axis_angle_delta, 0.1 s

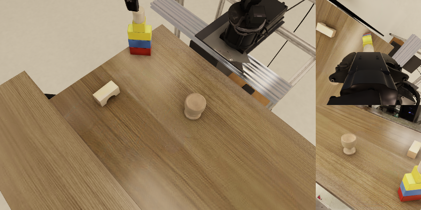R 228 -169 185, 0 1 -100, -84 -54 0, 49. Camera 510 198 546, -32 -33 -89, -73 68 0

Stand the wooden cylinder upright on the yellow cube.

done
